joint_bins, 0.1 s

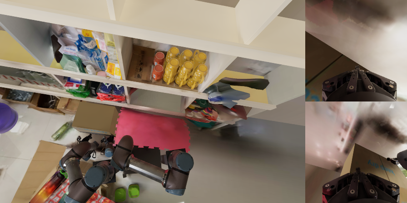R joints 151 13 65 -194 -121 43, 326 310 227, 63 7 -78, -19 98 -6, 0. L joints 133 46 38 -197 -130 22, 402 592 35, 66 -28 -69, -6 91 -41, 0. Camera 76 -3 1923, 34 -12 -93, -14 -99 7

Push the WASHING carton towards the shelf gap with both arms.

128 127 129 128 128 128 0 127 126 131 127 128 127 1
